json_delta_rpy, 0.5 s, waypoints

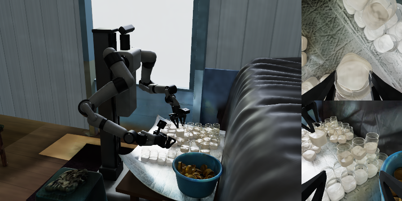R 355 -193 233, 56 79 -27, 82 -58 0, 74. L 373 65 199, 30 -27 -91, -65 -76 1, 44. Base. Camera 619 -1582 978, -25 91 -34, 97 26 0

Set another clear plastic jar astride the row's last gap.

{"right": {"position": {"x": 0.1, "y": 0.0, "z": -0.1}, "rotation": {"roll": -0.1, "pitch": -0.1, "yaw": 0.0}, "grip": 0.82}, "left": {"position": {"x": -19.6, "y": -66.1, "z": -12.5}, "rotation": {"roll": 0.7, "pitch": 0.6, "yaw": -5.3}, "grip": 0.42}}
